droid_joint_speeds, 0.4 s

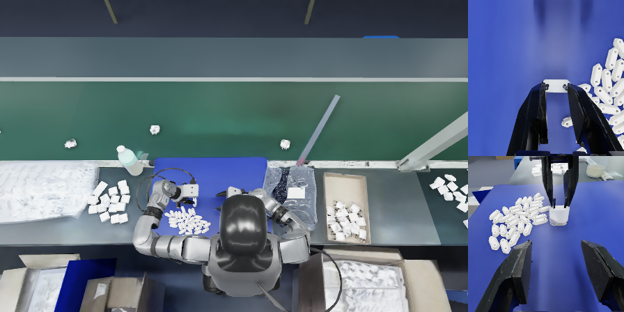R joints -34 -18 44 10 18 6 45, 222 94 60, -2 95 -31, 100 1 -1, 49. L joints -19 72 -18 0 -11 6 -71, 234 199 51, 4 -52 -85, -100 -3 -3, 21. Camera -125 38 1122, 47 -1 -88, 0 -100 1

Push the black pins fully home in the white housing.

[0.00, 0.00, 0.00, 0.00, 0.00, 0.00, 0.00, 0.38, 0.00, -0.02, -0.02, 0.02, 0.02, -0.02, 0.01, 0.89]
